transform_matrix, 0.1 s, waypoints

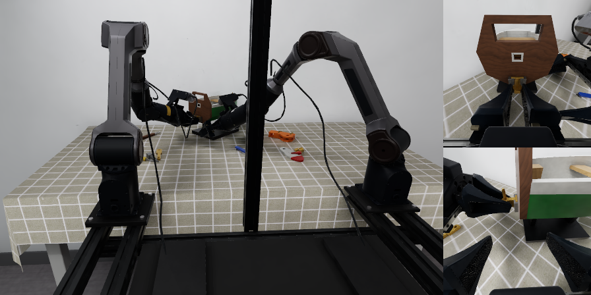R 415 77 54, 63 57 -52, 67 -74 0, 100. L 453 147 79, 63 -68 -37, -74 -68 0, 17. Camera -560 126 375, 92 -8 -37, -8 -100 0
right matrix: 0.388 0.671 0.632 0.415 0.348 -0.742 0.573 0.077 0.853 -0.003 -0.521 0.054; gripper: 0.100
left matrix: 0.248 -0.737 0.629 0.453 -0.274 -0.676 -0.684 0.147 0.929 -0.003 -0.370 0.079; gripper: 0.017

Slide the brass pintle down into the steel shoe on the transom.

right matrix: 0.389 0.673 0.629 0.414 0.347 -0.740 0.577 0.077 0.853 -0.006 -0.521 0.054
left matrix: 0.237 -0.733 0.638 0.453 -0.266 -0.680 -0.683 0.147 0.934 -0.008 -0.356 0.080; gripper: 0.025
